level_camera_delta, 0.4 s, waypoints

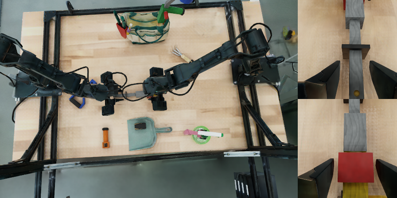R 1 955 238, -49 87 -4, -8 0 100, 52. L -133 958 227, 70 71 5, 8 0 -100, 34. Camera 986, 0 98 22, 100 1 0

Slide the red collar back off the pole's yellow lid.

R498502500500500500448 L502501501500500500466
